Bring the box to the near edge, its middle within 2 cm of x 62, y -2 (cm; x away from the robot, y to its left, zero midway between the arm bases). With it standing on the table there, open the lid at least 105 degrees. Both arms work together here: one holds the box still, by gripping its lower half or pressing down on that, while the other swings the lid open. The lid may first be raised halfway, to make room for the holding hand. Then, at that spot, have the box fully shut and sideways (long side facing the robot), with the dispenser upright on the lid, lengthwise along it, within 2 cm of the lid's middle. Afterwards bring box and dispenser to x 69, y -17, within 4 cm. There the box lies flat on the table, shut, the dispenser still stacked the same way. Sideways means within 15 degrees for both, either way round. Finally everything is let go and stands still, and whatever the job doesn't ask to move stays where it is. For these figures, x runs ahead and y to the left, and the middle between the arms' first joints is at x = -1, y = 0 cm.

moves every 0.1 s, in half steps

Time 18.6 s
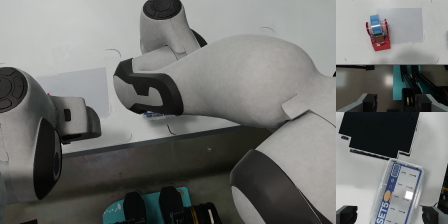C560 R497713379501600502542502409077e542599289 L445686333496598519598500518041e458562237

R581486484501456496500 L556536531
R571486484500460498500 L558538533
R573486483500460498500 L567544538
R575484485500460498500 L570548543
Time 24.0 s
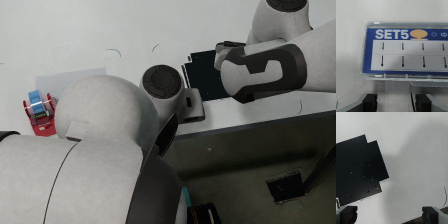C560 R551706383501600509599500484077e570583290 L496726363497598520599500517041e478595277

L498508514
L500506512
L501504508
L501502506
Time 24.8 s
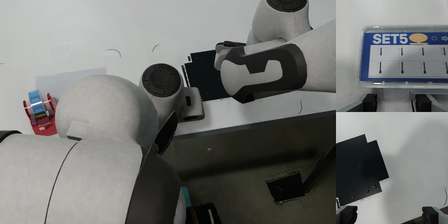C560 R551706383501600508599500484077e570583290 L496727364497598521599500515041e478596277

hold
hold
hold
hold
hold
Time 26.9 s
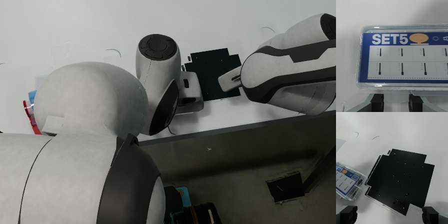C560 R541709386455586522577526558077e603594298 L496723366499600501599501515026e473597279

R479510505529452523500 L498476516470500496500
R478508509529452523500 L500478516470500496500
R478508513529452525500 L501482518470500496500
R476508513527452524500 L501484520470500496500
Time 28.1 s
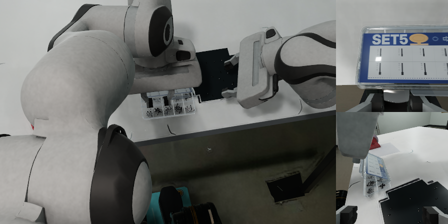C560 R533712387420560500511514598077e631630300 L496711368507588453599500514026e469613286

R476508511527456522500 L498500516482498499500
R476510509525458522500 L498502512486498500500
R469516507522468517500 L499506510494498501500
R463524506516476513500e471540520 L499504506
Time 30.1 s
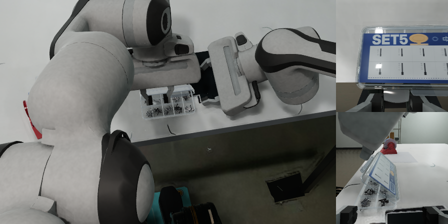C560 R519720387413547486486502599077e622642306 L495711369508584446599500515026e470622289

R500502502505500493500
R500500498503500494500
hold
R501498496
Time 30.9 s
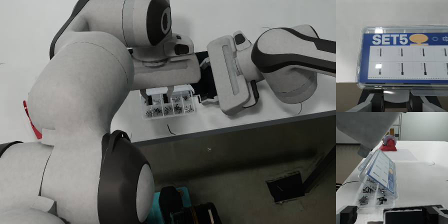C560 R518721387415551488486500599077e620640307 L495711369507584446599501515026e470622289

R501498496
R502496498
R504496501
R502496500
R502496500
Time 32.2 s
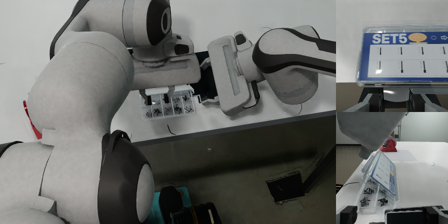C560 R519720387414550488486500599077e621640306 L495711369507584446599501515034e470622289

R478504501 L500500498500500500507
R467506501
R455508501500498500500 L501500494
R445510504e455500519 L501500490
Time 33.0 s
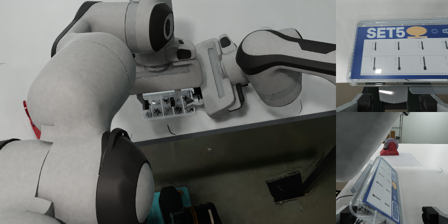C560 R509720385414549486485501599077e616640309 L497712367507585449599500514061e470617288

R493524519 L497504443536498505527
R497524518 L488504444544498507505
R498526516 L481502449549498507500
R496526514e470500510 L477504454551498510500
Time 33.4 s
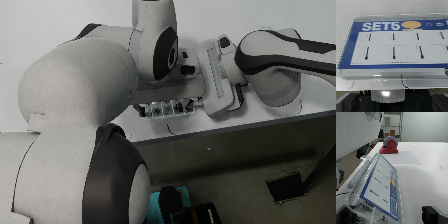C560 R509721385414549486485501599077e615640309 L497715365505595469599499514078e469603282

R496528514e470500512 L476506460553498510500
R496530512 L477508466553498510500
R500528510 L480510471553498510500
R500524510 L484510475553498510500
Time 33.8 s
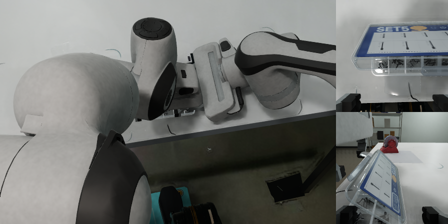C560 R509724385413548487485501599077e614640309 L495717364500600496599500514078e471594277

R503524509503498494500 L485510478553498508500
R503526509503498494500 L487508482553498508500
R503526509503498494500 L485508490554498506500
R503526509503498494500e474492510 L484506498552498506500
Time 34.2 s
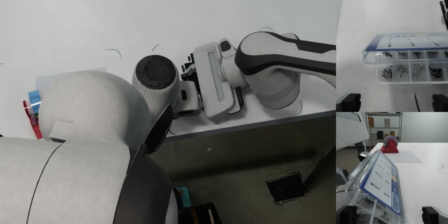C560 R509724385413548487485501599077e614640309 L493720364496597524599501514078e477592274

R503526509503498494500e472490510 L484504512544498505500
R503526509503498492500 L486506524536498503500
R503526507503496490500 L489506535524498502500
R503526507503496490500 L488506541514498500500
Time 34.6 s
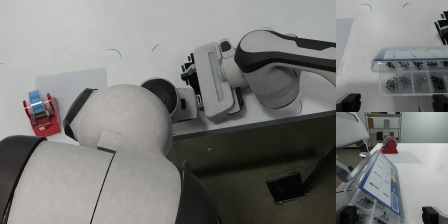C560 R509724385413547487486501599077e613639310 L492719367493591540599501514078e485593273

R503526507503496492500 L487496549504498499500
R505526507503498494500 L486484554
R505526507503498494500 L485474560490498497500
R505526507503498494500e477494507 L484468562483498495500
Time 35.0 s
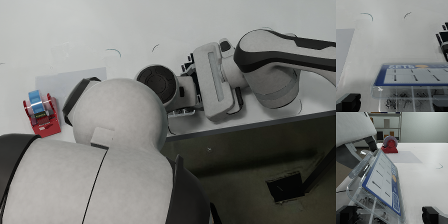C560 R509724385413547487486501599077e613639310 L491716374492592539599502515078e483595275

R505524507503498494500e476494509 L484466566473500494500
R505524507503496492500 L484462566471500492500
R503524507503496490500 L488470551477500490500
R505524507503496492500 L493484545477500490500
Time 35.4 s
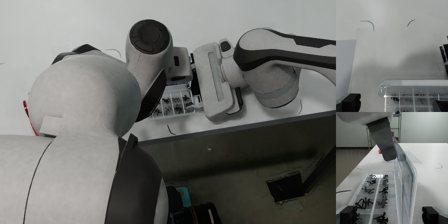C560 R509724385413547487486501599077e612638310 L488710383493596527599503515078e473595277

R505524507503496492500 L498500538475500490500
R505524507503496494500 L503510537475500490500
R505524507503496494500 L505514535481500489500
R505524507503496494500 L505520535481498489500
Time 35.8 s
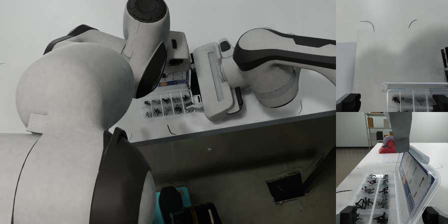C560 R509724385413548487486501599077e612637310 L487708386494599515599504515078e471598279

R505524507503496494500 L503522531479498489500
R505524507503496494500 L501522531477500488500
R505524507503496494500 L502518529482500487500
R505524507503498494500 L503518521484500487500
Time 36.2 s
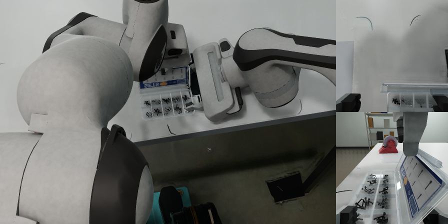C560 R509724385413548487486501599077e612637310 L487709389495600505599505515078e470603282

R505524507503498494500 L504518511484500487500
R505524507503498494500e477494507 L508516501488500488500
R505524507503496494500e477492507 L509514497494500489500
R505524505503496492500 L508510499498500490500
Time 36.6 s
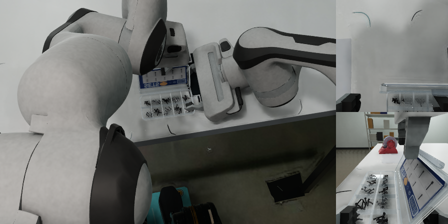C560 R509724385413547487486502599077e611637310 L487710389495600500599505514078e469606284

R505524505505496493500 L506510499498500490500
R505524505505498493500 L504508501498500490500
R507524505503498494500 L504508501498498490500
R507524505503498494500 L504508501498498490500
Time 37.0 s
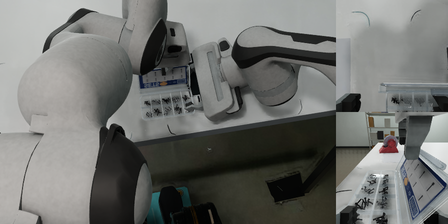C560 R509724385413548486485501599077e610636311 L487710389496600500599504515078e469606284

R507524505503498494500 L504508501497500491500
R507524505503498494500 L502508500499500494500
R507524505503498494500 L502506502
R507524505503498494500 L502504502
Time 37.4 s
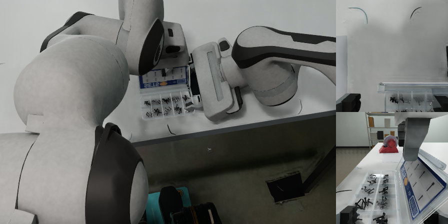C560 R509724385413548486485501599077e610636311 L487711388499600499599501515078e468606284

R507524505503498494500 L503502505
R507524505503498494500 L503500505
R507524505503498494500
R507524505503498494500
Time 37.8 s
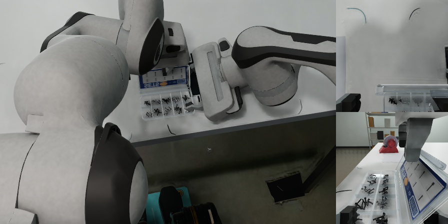C560 R509724385413548486485501599077e610636311 L488711389500600499599500515078e468607284

R507524505503498494500
R507524505503498494500
R507524505503498494500
R507524505503498494500 L501490496
R507524505503498494500 L501480494
R507524505503498494500 L500460498500498500500
R507524505503498494500 L500442500
R507524505503498494500 L495438517
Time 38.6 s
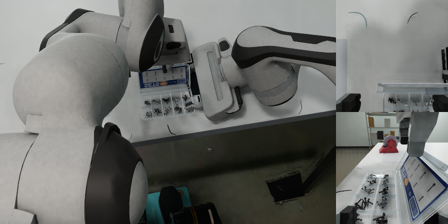C560 R509724385413548486485501599077e610636311 L488710390500600500599500515078e468606284

R507524505503498494500 L491440535
R507524505503498494500 L488468551
R507524505503498494500 L487500561
R507522505503498494500 L488544553
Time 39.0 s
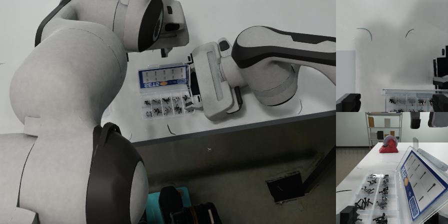C560 R509724385413548486485501599077e610636311 L487702396500600500599500515078e468609285

R507520505503498494500 L489578543
R507518505503498494500 L494584515
R507514505503498494500 L499572492
R507510505503498494500 L503536468
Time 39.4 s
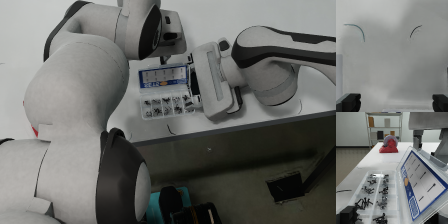C560 R509724385413548486485501599077e610636311 L487715398501600499599500516078e469618288

R507506505 L506502450
R507498505 L508480436
R507488505 L507466424
R510478503 L506464418
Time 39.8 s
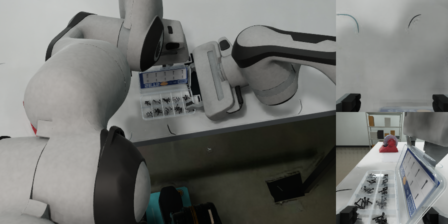C560 R510724386414549487485501599077e610635311 L488716394501600500599499514078e469614287

R510466503 L504468418
R516458502 L501476423500494502500
R524454500 L501484429500494502500
R537456497 L501490439500494502500
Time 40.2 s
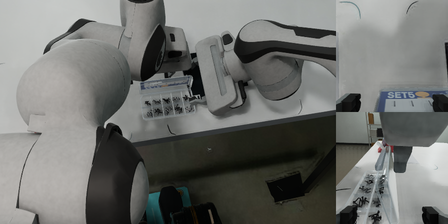C560 R511721388415550488485498599077e610633310 L489714387501600500599499514078e469607284

R548460493 L500494447500494502500
R550470487 L499494453500494502500
R549480483494500497500 L500496458500494502500
R534492473497498493500 L500498460
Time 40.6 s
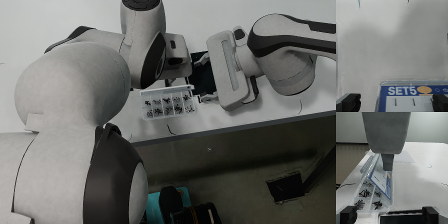C560 R519719389415551489486499599077e613630309 L490715383501600499599499514078e469604283

R519500467498498488500 L500500460
R506506460498496484500 L500506458
R500508460501496482500 L501510456
R498510461501498480500 L501514456
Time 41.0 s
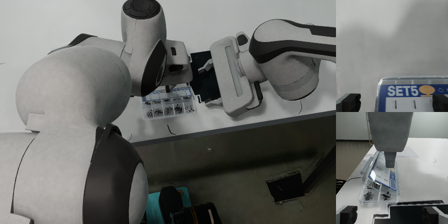C560 R521721386417555488485499599077e614627308 L490718380501600499599499514078e469604283

R497510465501498478500 L501516456
R497506469501498480500 L500514460
R498502475500498484500 L499512465
R499496482500498488500 L498510471501496504500
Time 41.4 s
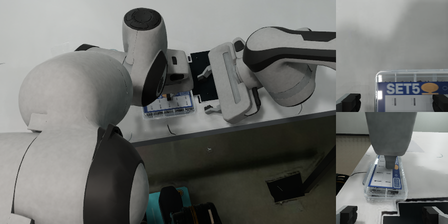C560 R521723383421560488484499599077e613625308 L491722377501600499599499514078e469604283

R498494486498500490500 L497508477501496504500
R500492490497500491500 L495508481501496504500
R498492490497500491500 L494510483501496504500
R498492490497500491500 L494514483501496504500
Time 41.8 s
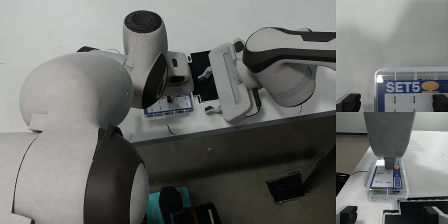C560 R521724382421561488484499599077e612624308 L491722376502600499599499514078e469604283

R496492489497500491500 L494516483501496504500
R495492491497500493500 L494518485501496504500
R497492493 L494520485501496504500
R498494498 L494520485501496504500
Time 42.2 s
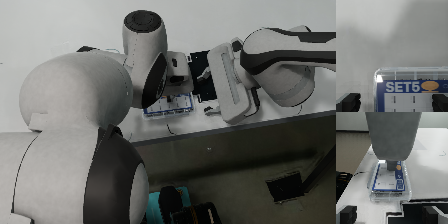C560 R520723381423563487483500599077e612622308 L491722376502600499599499514078e469604283

L494520485501496504500
L494510485501496504500
L494502485501496504500
L491482482501496504500
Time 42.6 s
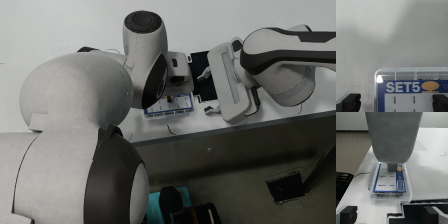C560 R520722381424563487484501599077e612622308 L491722377502600499599499514078e469603283

L487462482501494504500
L465444478501492504500
L443424477501492504500
L445428475499492504500
